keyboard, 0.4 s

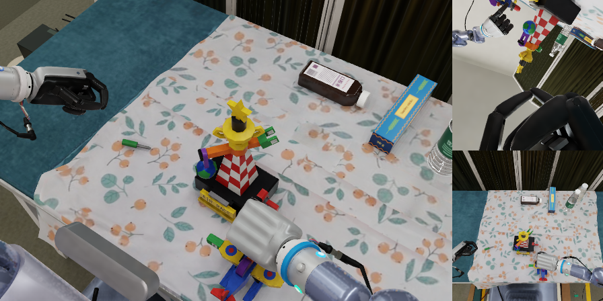R 57 748 316, 1 100 -1, -80 1 60, 23, tips -36 72 128, -36 118 135, -33 84 80, -50 84 71, -68 90 65. L -230 671 560, 94 -5 -34, 32 45 83, 0, tips 43 83 123, 48 106 130, 39 83 79, 54 84 68, 70 91 59. Camera 822, 0 82 57, 100 0 0

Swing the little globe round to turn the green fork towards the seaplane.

R> d2 r7 s8 x23 L> d46 f8 s37 k21 q17 l4
